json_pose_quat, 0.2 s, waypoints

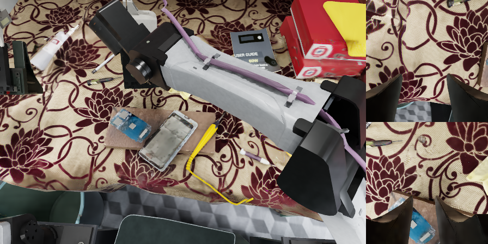R 378 138 113, 60 30 -74, 22 -95 -20, 31. L 313 380 161, 56 1 -83, 1 -100 0, 61. Camera 54 -1 558, 43 5 -90, 5 -100 -3
{"right": {"position": [0.378, 0.138, 0.113], "rotation": [0.134, -0.930, -0.072, -0.336], "gripper": 0.031}, "left": {"position": [0.313, 0.380, 0.161], "rotation": [0.002, -0.956, -0.007, -0.292], "gripper": 0.061}}

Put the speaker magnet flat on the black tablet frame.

{"right": {"position": [0.400, 0.146, 0.086], "rotation": [0.136, -0.909, -0.184, -0.348], "gripper": 0.030}, "left": {"rotation": [0.001, -0.957, -0.007, -0.291], "gripper": 0.060}}
